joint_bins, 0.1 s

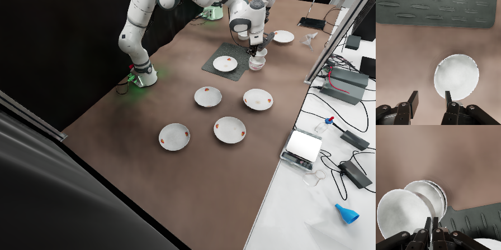R joints 29 36 6 -92 15 140 39, 608 -81 141, 7 31 -95, -30 -90 -32, 5. L joints 9 23 -36 -117 10 121 57, 469 296 116, -26 4 -96, -97 -2 26, 43. Camera 850 -1139 860, -36 42 -83, 83 55 -8

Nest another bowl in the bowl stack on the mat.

128 129 128 128 128 129 128 0 128 128 128 127 128 129 129 126
